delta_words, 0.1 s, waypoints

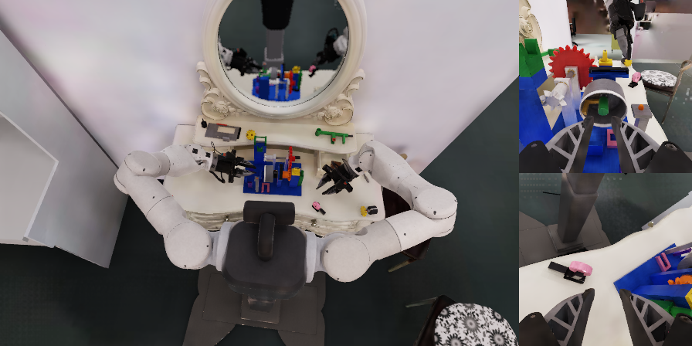R 266 1131 525, -55 82 -17, -76 -41 50, 31. L -23 1124 608, 94 34 -5, -5 -2 -100, 20. Camera 1242, 1 88 47, 100 -1 0

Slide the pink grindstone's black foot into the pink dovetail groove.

R down 3 near 10 tipaway 5 ccw 7 tipright 2 open 1 L right 0 tipleft 1 close 1
